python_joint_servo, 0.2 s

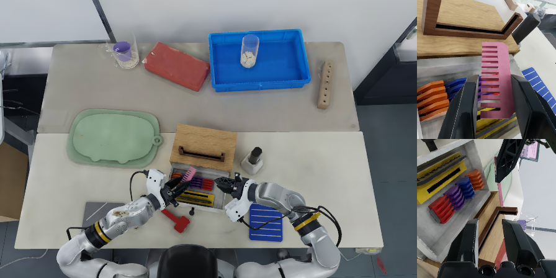R joints -47 -83 43 -14 6 -35 31, 264 -65 171, 30 82 -48, 37 37 85, 21. L joints -26 66 -29 -38 -103 20 20, 280 38 147, 62 -68 -38, -50 -72 47, 27. Camera 56 -44 1085, 35 1 -94, 1 -100 -1
right.servo_j([-0.815, -1.449, 0.759, -0.253, 0.099, -0.608, 0.539])
right.gripper.move(0.021)
left.servo_j([-0.449, 1.156, -0.507, -0.660, -1.804, 0.353, 0.351])
left.gripper.move(0.027)

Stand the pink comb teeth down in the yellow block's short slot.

right.gripper.move(0.020)
left.servo_j([-0.536, 1.132, -0.536, -0.599, -1.822, 0.438, 0.250])
left.gripper.move(0.000)
